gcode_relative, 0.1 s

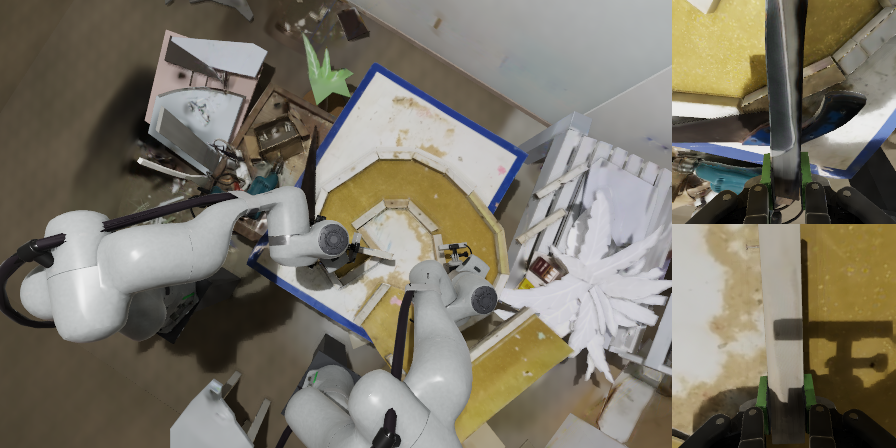R 513 -421 101, 13 10 -99, 64 -77 1, 27. L 380 -9 208, -5 18 -98, -94 -33 -1, 22. Camera 377 -93 1359, 7 4 -100, 53 -85 0

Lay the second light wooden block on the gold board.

T1 G91 G1 X0.1 Y0.0 Z0.4 A0.0 B0.0 C0.0 S0.1
T2 G91 G1 X0.0 Y-0.3 Z-0.3 A0.0 B0.1 C0.0 S0.2
